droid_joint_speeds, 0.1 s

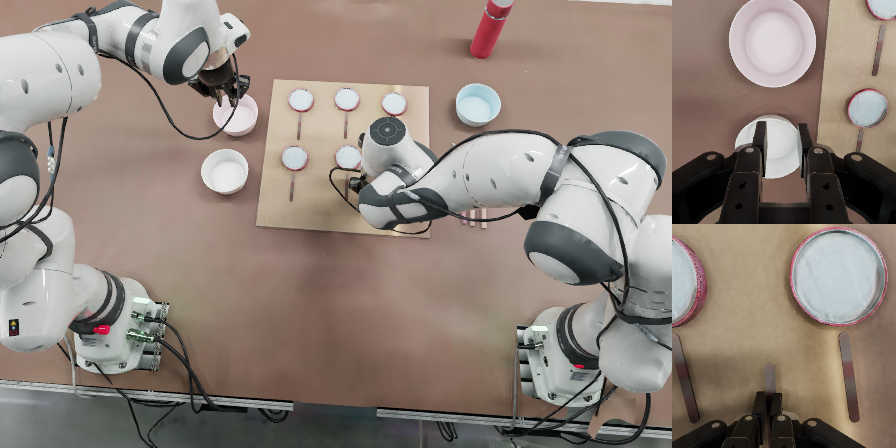R joints 68 28 -12 -125 13 152 52, 320 -71 16, 0 -1 -100, -12 -99 1, 7. L joints -82 3 54 -130 -2 131 -27, 466 291 201, 0 0 -100, 2 -100 0, 24. Camera -150 0 1206, 31 2 -95, 7 -100 1

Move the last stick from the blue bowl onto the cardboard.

[0.00, 0.00, 0.00, 0.00, 0.00, 0.00, 0.00, 1.00, 0.00, 0.00, 0.00, 0.00, 0.00, 0.00, 0.00, 0.72]
